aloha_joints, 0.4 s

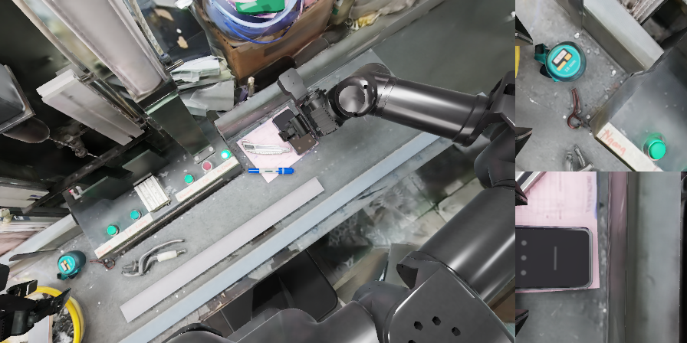R joints -83 -85 105 -110 -118 49 -34, 370 -400 40, 24 1 -97, 4 -100 -1, 95. L joints 22 91 18 -130 72 71 -17, 340 352 118, 18 -19 -97, -72 -69 0, 78. Camera 199 -150 759, 16 -11 -98, -55 -83 0
[0.381, 1.587, 0.307, -2.263, 1.249, 1.242, -0.296, 0.73, -1.449, -1.477, 1.824, -1.916, -2.063, 0.851, -0.601, 0.88]

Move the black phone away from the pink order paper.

[0.381, 1.587, 0.307, -2.263, 1.249, 1.242, -0.296, 0.74, -1.403, -1.444, 1.860, -1.893, -2.014, 0.778, -0.566, 0.89]
